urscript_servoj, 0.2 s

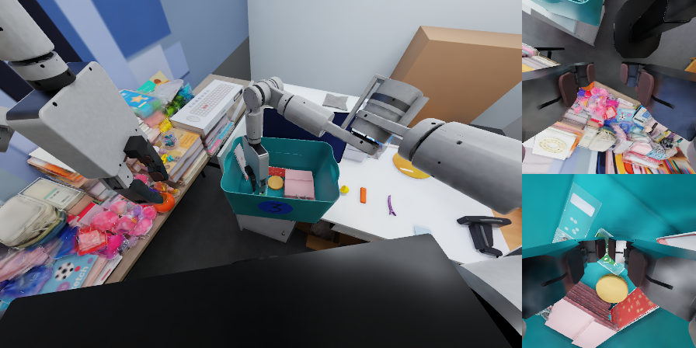R joints -15 103 28 -33 62 100 -67, 468 -46 21, -16 2 -99, 95 28 -15, 22. L joints -22 79 -32 -97 -120 121 -10, 331 233 345, 0 0 -100, -100 4 0, 60. Torso joints 265. Base. Head -9 54. Camera 62 -10 741, 57 -8 -81, -14 -99 0
servoj([-0.2703, 1.7976, 0.4859, -0.5688, 1.0903, 1.7375, -1.1656]) # right
rq_move(200) # right
servoj([-0.3794, 1.3741, -0.5670, -1.6897, -2.0967, 2.1137, -0.1713]) # left
rq_move(104) # left
set_torso([0.265])
set_base([0.000, 0.000, 0.0000])
set_head([-0.1501, 0.9495])

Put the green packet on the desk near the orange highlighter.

servoj([-0.2569, 1.8304, 0.4963, -0.5080, 1.0777, 1.7254, -1.1908]) # right
rq_move(198) # right
rq_move(106) # left
set_head([-0.1487, 0.9479])
